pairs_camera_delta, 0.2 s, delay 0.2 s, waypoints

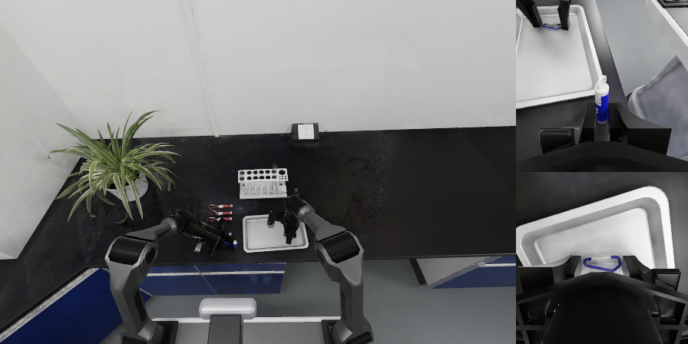R 134 246 965, 3 63 78, -22 77 -61, 49. L -102 286 901, 77 52 38, -17 73 -66, 12. Camera 921, -3 -63 -77

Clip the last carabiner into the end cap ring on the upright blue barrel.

R: position x=-1 y=-17 z=-12 rotation rx=-0.4 ry=+0.1 rz=-0.1 grip=+3 | L: position x=+0 y=+0 z=+1 rotation rx=+0.0 ry=-0.6 rz=+0.3 grip=-12
